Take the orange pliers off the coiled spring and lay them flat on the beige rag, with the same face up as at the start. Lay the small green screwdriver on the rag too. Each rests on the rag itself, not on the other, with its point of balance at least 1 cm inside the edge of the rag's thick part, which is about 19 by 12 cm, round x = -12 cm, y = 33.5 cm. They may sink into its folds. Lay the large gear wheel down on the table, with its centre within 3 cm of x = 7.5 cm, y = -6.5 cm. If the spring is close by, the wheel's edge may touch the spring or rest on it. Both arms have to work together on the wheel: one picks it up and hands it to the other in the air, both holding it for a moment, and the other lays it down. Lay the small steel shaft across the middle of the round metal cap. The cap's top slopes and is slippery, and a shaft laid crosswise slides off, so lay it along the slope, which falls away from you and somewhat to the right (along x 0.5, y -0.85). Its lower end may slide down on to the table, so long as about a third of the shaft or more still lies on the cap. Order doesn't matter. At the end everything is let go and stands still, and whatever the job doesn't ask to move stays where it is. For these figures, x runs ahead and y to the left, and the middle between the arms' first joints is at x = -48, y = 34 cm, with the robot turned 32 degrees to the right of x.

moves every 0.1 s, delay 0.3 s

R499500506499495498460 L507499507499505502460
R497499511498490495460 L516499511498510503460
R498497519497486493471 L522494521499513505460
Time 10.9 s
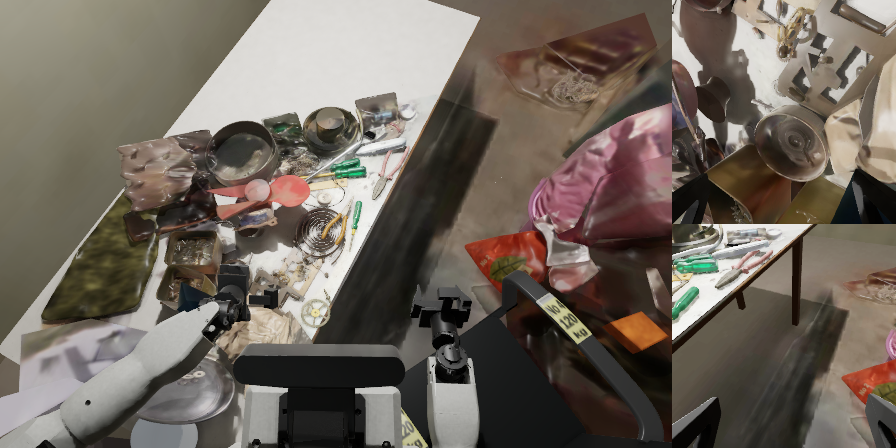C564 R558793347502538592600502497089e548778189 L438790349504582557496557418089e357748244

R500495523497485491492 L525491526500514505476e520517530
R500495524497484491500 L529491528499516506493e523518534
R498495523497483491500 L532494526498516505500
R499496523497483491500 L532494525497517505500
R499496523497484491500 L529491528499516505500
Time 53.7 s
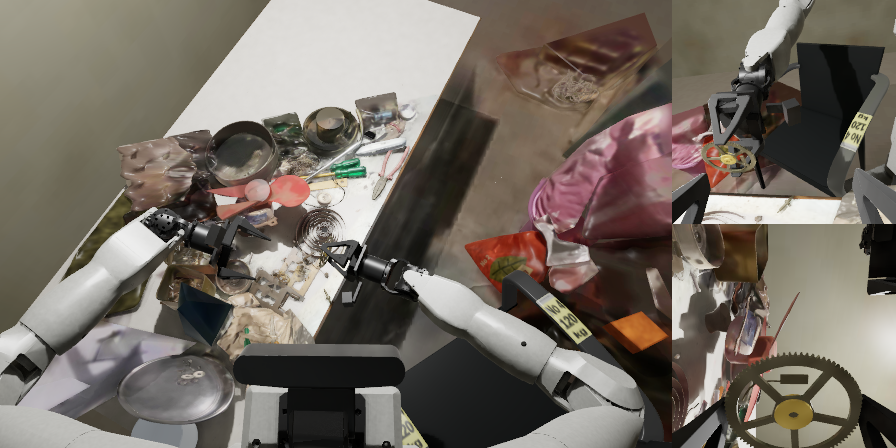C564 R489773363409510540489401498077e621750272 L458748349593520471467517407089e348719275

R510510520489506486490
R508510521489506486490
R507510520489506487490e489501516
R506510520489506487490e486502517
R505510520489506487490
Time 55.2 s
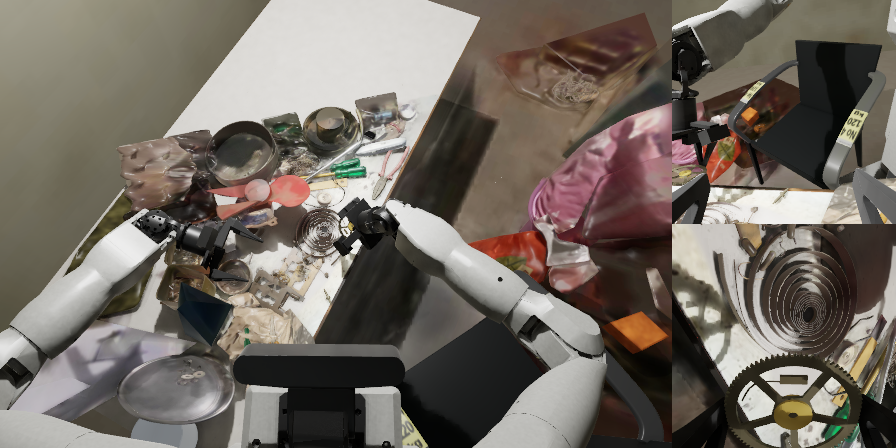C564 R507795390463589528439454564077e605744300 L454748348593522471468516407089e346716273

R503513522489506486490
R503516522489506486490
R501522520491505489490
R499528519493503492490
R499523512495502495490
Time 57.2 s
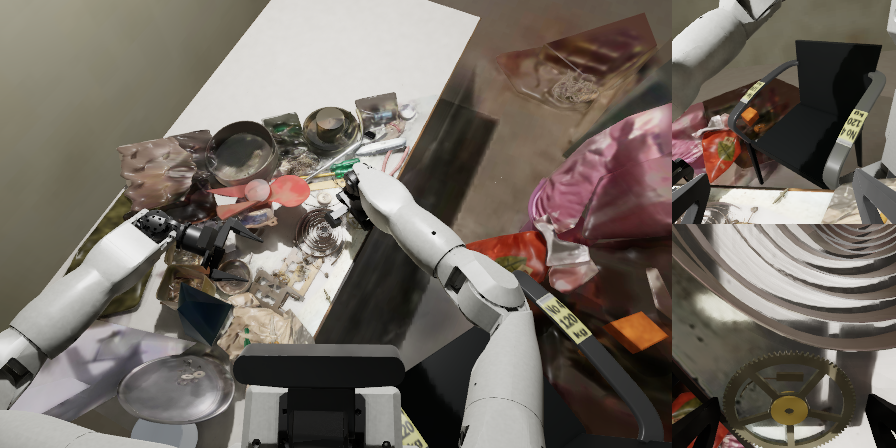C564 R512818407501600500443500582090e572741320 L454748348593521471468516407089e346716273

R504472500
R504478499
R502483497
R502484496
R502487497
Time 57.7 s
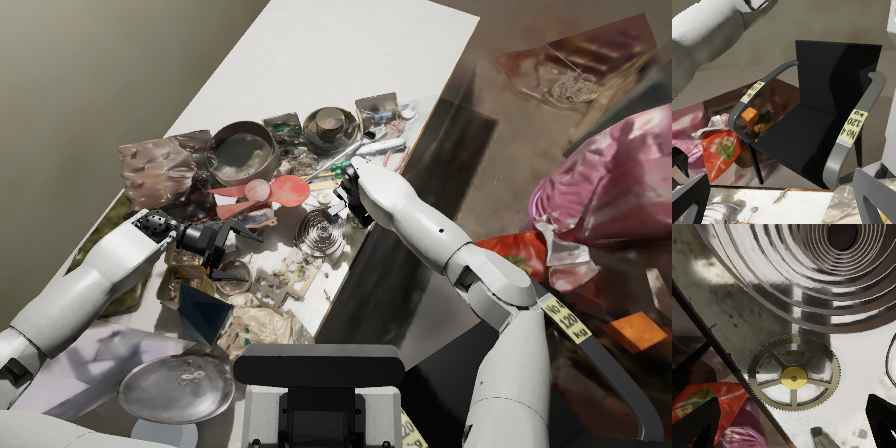C564 R511805405501600500442500581090e577738320 L454748348593521471468516407089e346716273

R502489498
R503491499
R503492499e509489504
R502491499e509487505
R504488502
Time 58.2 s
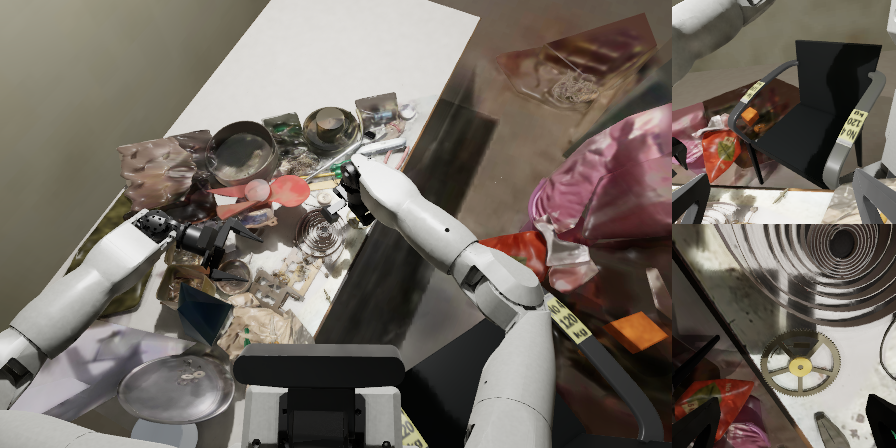C564 R511800403501600500442501581090e580737320 L454748348593521471468516407089e346716273

R503489504
R502494502
R502498501
R502499501
R503500501
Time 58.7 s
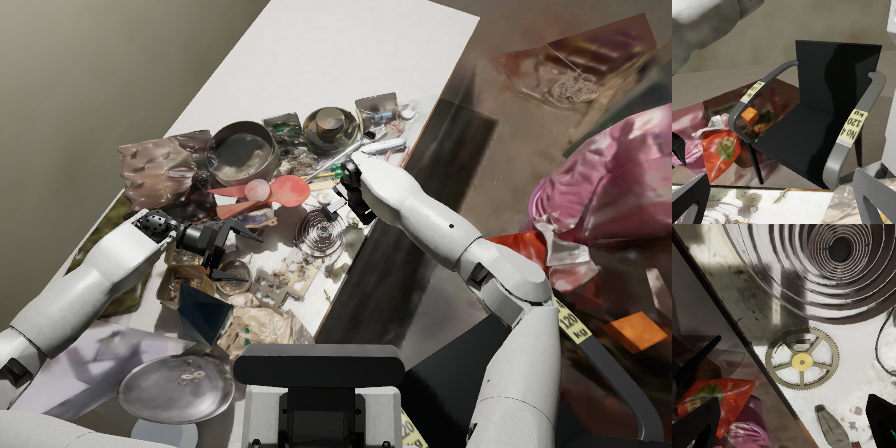C564 R511797402501600500442501581090e582733321 L454748348593521471468516407089e346716273

R502500500
R502500500
R503500501
hold
hold
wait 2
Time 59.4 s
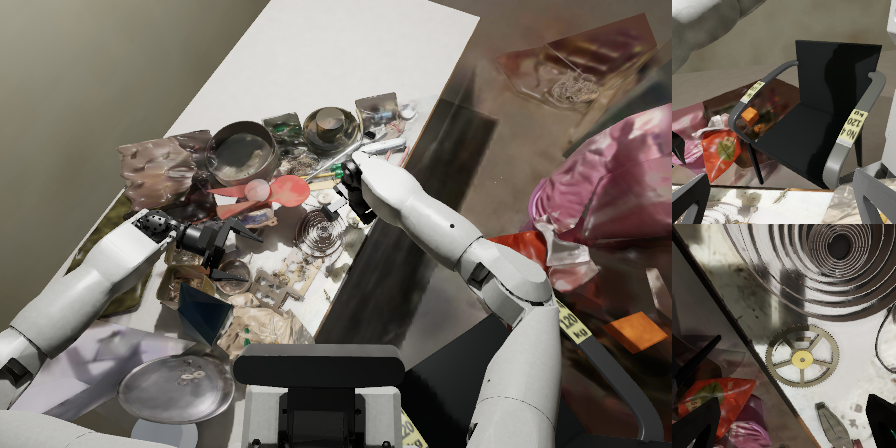C564 R511797402501600500442501581090e583733321 L454748348593521471468516407089e346716273

R497500492500495500460
R495500484500489500460
R493501476501483500460
R492502472501481500478
R493502471501480500494e516494497
R493503471501480500500e515492498
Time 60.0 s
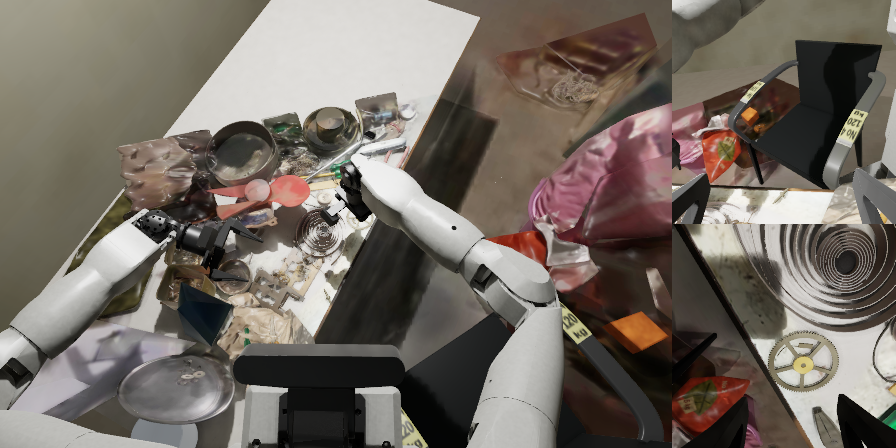C564 R510795399501600501435500576047e585733321 L454748348593521471468516407089e346716273

R494502471501481499500
R491497475502481500500
R490497475502480500500
R491500472501480500500
R492501471501480500500
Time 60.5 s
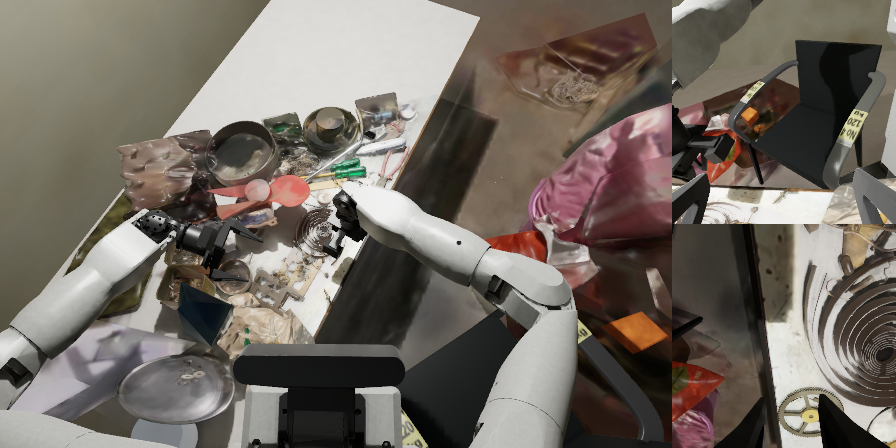C564 R506798383501600501413500550032e591732318 L454748348593521471468516407089e346716273

R492501472501480500500
R492501472501480500500
R491500472501480500500e506494500
R491500472501481500500e505495500
R491499473502481500500
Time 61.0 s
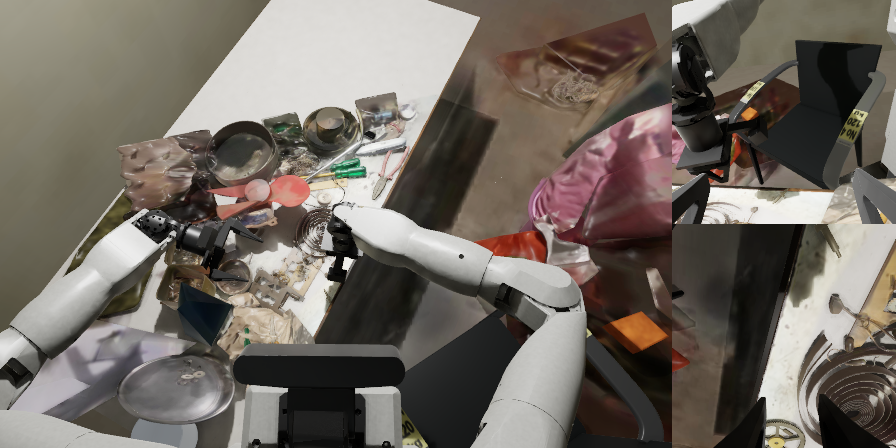C564 R501798370501600504401500517032e595731316 L454748348593521471468516407089e346716273

R490499473502480500500
R491502471501480500500
R491507472500480500500
R492509476500483500500e500513492
R494508482500488500500e499514492
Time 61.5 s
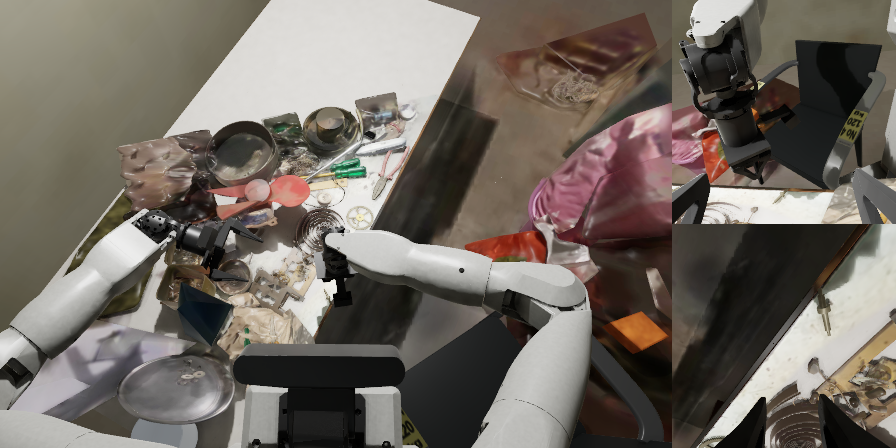C564 R497798358499600506401500486032e597729316 L454748348593521471468516407089e346716273

R495512488500494500500
R498518491499497499500
R498515496
R497511498500498500500
R497509498
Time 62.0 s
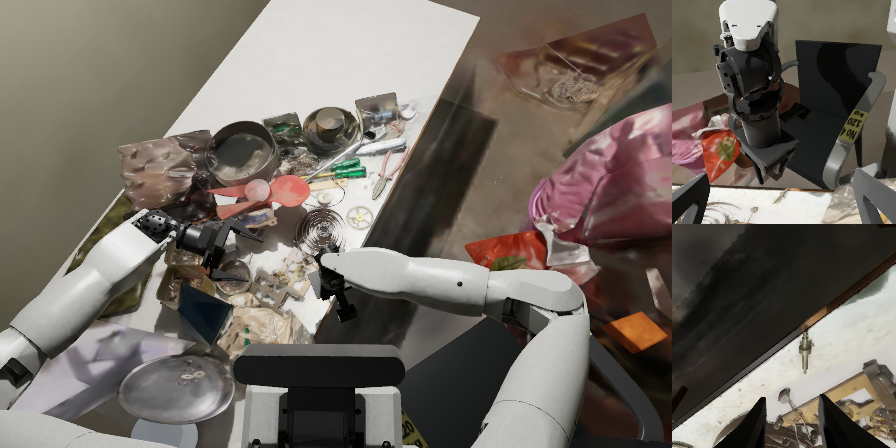C564 R494801349498600508407501463032e598733314 L454748348593521471468516407089e346716273

R497509497
R497510497e498509495
R497509497499498501500e498509495
R497509496
R498505497
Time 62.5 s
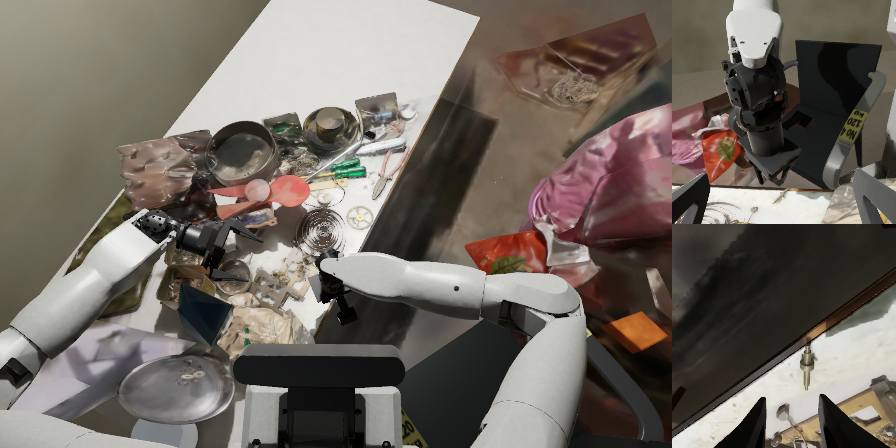C564 R494807349499600508408502462032e597735313 L454748348593521471468516407089e346716273

R499502498
R498500499
R498500499
R498500499
R499500498
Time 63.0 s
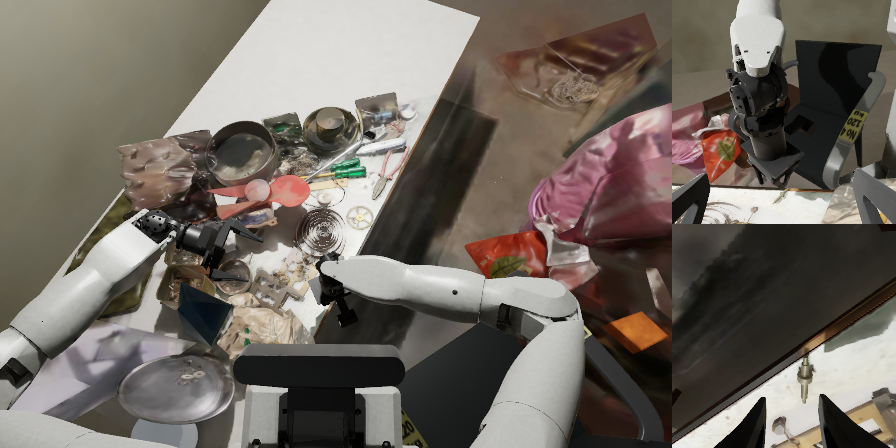C564 R493809348498600507408501460032e596738311 L454748348593521471468516407089e346716273

R498500499
hold
R495507499
R491515498500499500500
R493519498
R496519496
R499516498
R501514501
R500509500500500499475
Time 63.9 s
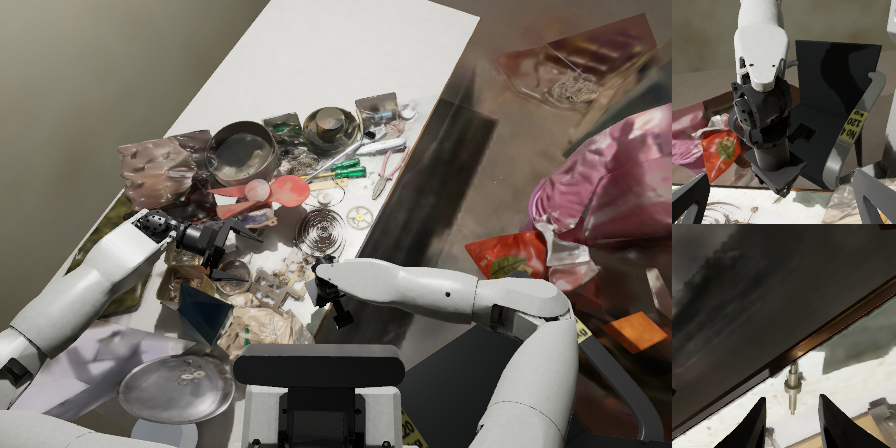C564 R490814348497600508409501459032e594740311 L454748348593521471468516407089e346716273

R500504498500499499475
R498502497499500501487
R497502496
R499502497
R499502497
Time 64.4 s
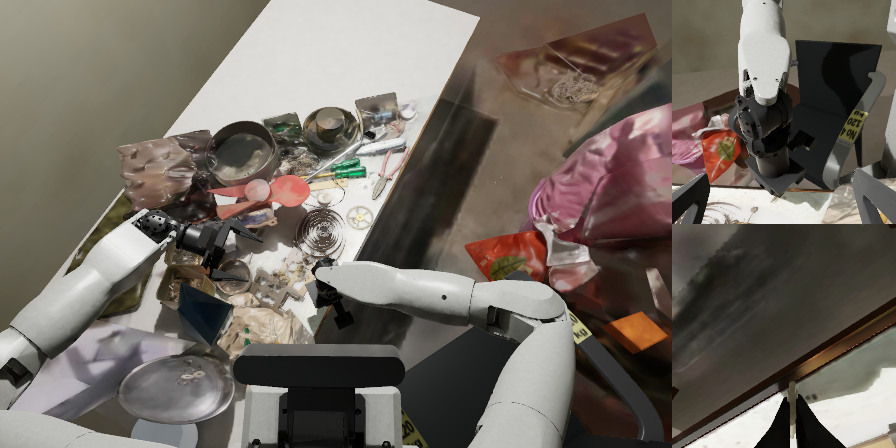C564 R491818349499600509409503459006e593741311 L454748348593521471468516407089e346716273

R499502497
R499492497
R499483498
R501469505
R504460511
R505469516503500499500
R505485513503500499500
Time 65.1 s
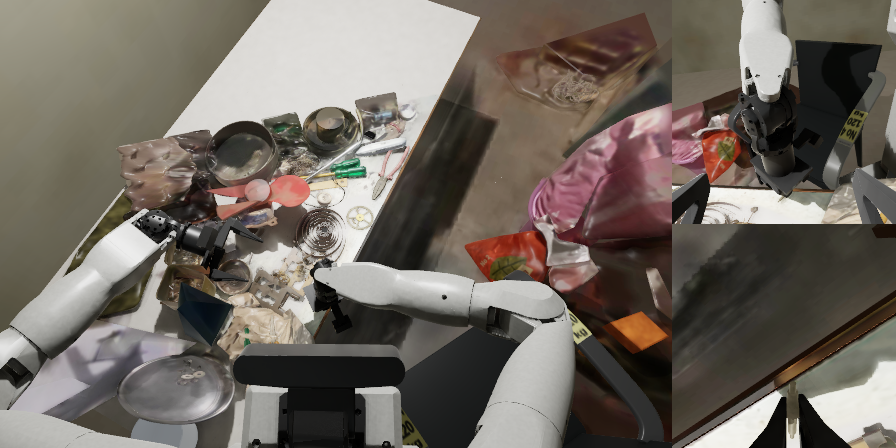C564 R489816345497600505409499458007e593741311 L454748348593521471468516407089e346716273

R505498506
R505502501
R504500502
R504498505
R504498504
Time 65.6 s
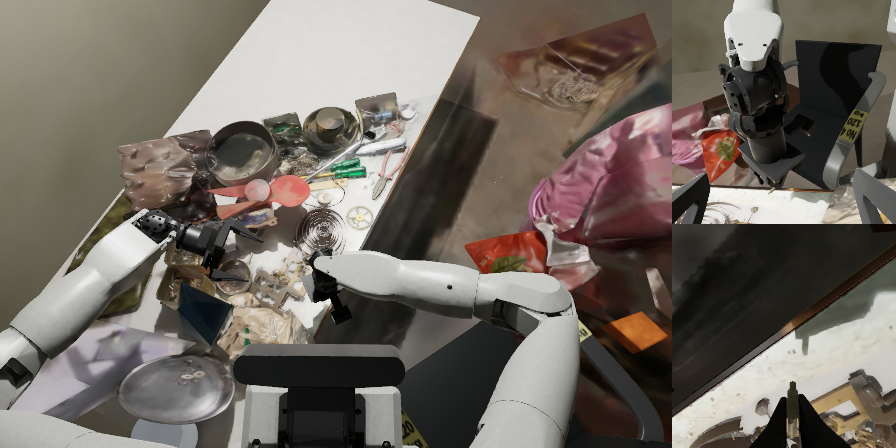C564 R489806348497600506409499458007e594736314 L454748348593521471468516407089e346716273

R502499503
R501499502
hold
hold
R502496512499505503500
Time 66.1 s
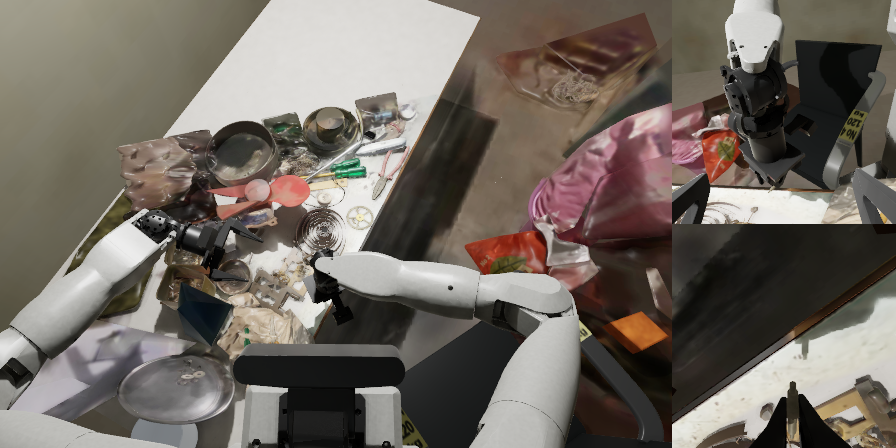C564 R490807349498600506409501459007e594737313 L454748348593521471468516407089e346716273

R503491524498510505500
R506489534497514507500
R507488537497515507500
R506491529498512506500
R504493529498511506500
R503493531497513507500e501493504
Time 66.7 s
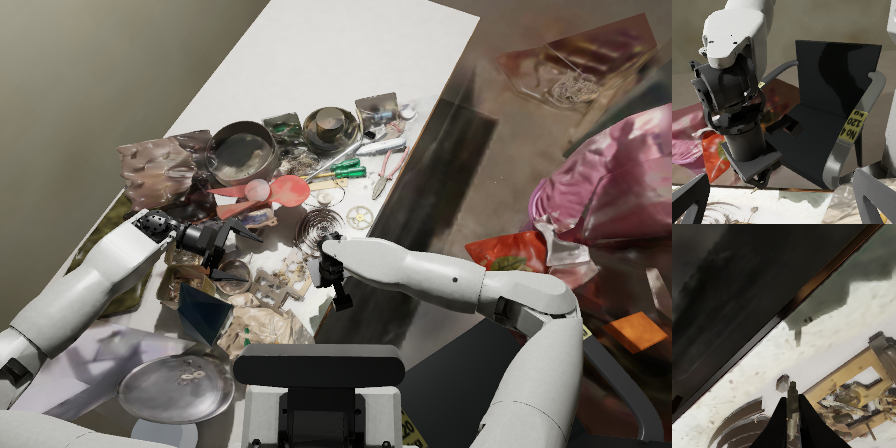C564 R491803358491600504405493471007e595736313 L454748348593521471468516407089e346716273

R503495528497512506500e500494504
R503494532498512506500
R501495535498513507500
R501498529498511505500
R500499528497511506500
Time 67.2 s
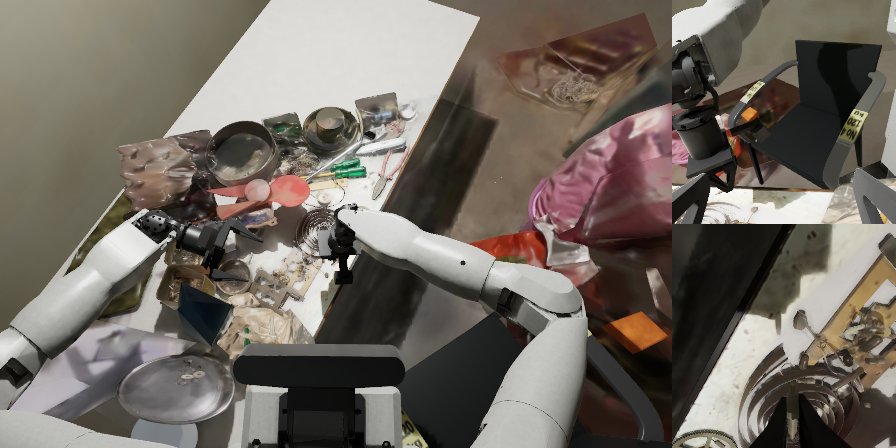C564 R494800372481598503402481491007e596733314 L454748348593521471468516407089e346716273

R496500530497512508500
R497500529498511506500
R499501530497512506500
R498502532496513508500
R497503528497511506500
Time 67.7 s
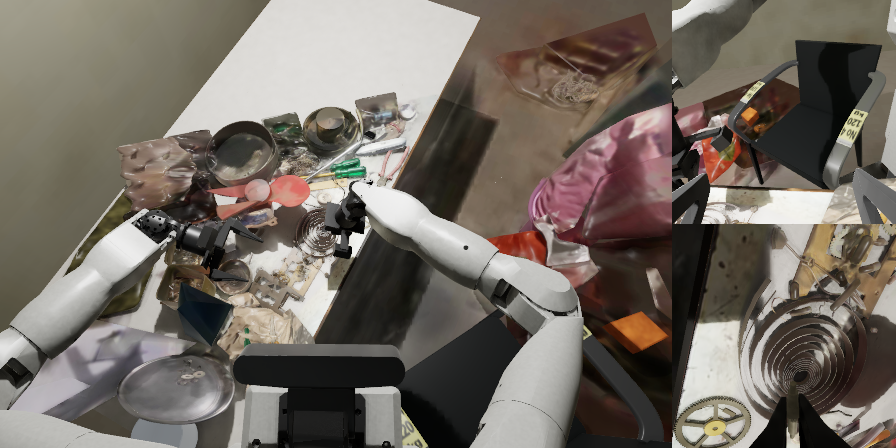C564 R495798387471596504405471510007e594733316 L454748348593521471468516407089e346716273

R498502529498511506500
R496502532497513507500
R495501528497511506500
R495503528498511506500
R494503529498511507500
